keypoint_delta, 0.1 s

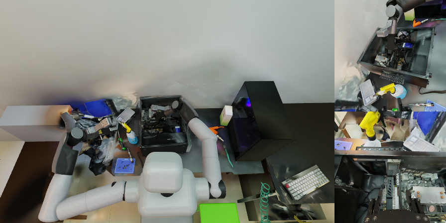R -106 1187 660, -72 69 -8, -10 1 100, 51. L -325 979 486, 51 69 52, 44 31 -84, 23. Camera 1346, 0 85 53, 100 0 0

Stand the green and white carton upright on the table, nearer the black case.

R523457502502502496501501505 L500500500502501496498499504
